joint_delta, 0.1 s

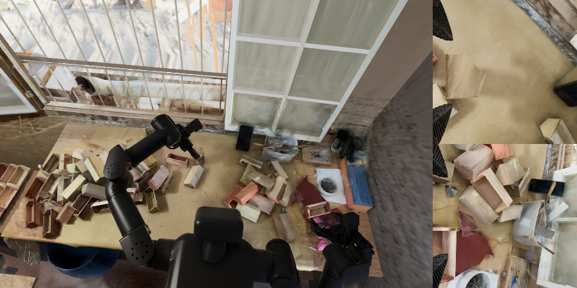R joints 23 -24 -72 -151 4 75 96, 263 -448 188, 75 30 -59, 36 -93 -2, 95. L joints -101 40 -88 -83 70 70 -26, 577 147 118, 24 -33 -91, -80 -59 0, 82. Camera -161 -2 1272, 57 3 -82, 9 -100 3

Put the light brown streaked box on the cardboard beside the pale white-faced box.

L457518503481502530471501
